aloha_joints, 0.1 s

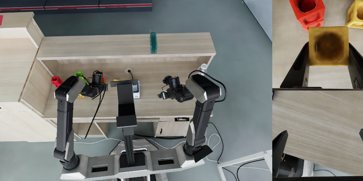R joints 14 95 -26 -30 -2 -1, 326 -256 140, 54 18 -82, 22 -97 -6, 106. L joints -24 122 -61 -27 13 -6, 461 167 93, 64 -12 -76, -18 -98 1, 44. Camera -190 -30 1108, 50 -3 -87, -10 -99 -2
[-0.413, 2.135, -1.056, -0.468, 0.229, -0.111, 0.41, 0.247, 1.658, -0.452, -0.529, -0.030, -0.020, 1.00]

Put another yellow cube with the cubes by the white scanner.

[-0.366, 2.089, -0.932, -0.543, 0.210, -0.100, 0.28, 0.247, 1.658, -0.452, -0.529, -0.030, -0.020, 1.00]
